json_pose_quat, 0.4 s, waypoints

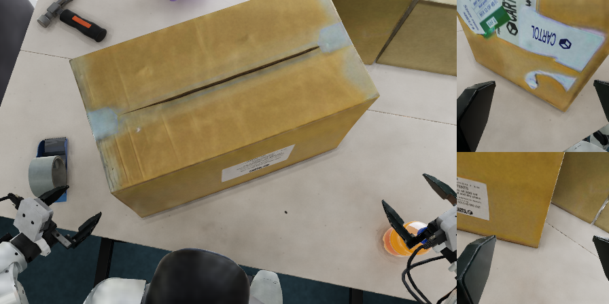R 280 -287 217, 70 67 -24, 71 -70 12, 82. L 141 281 166, 82 -40 -41, -41 -91 8, 82. Camera 78 -15 919, 28 6 -96, 22 -98 0
{"right": {"position": [0.280, -0.287, 0.217], "rotation": [0.192, -0.712, -0.338, -0.584], "gripper": 0.082}, "left": {"position": [0.141, 0.281, 0.166], "rotation": [0.145, 0.825, -0.154, 0.524], "gripper": 0.082}}

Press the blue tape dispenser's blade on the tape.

{"right": {"position": [0.175, -0.364, 0.197], "rotation": [0.068, -0.713, -0.221, -0.662]}, "left": {"position": [0.165, 0.370, 0.136], "rotation": [0.047, 0.912, -0.031, 0.407]}}
